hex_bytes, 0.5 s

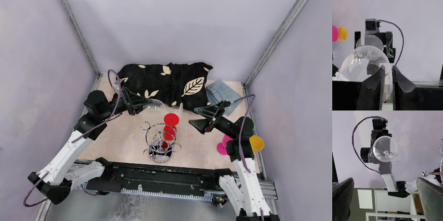R 126 602 360, -82 -8 57, -10 99 0, 89. L -66 553 397, 88 -2 47, -1 -100 -1, 8. Camera 1000, 1 84 54, 100 -1 0

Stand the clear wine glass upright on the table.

96C73D74072690C732000A9971F70F9EC98D9D2FE7
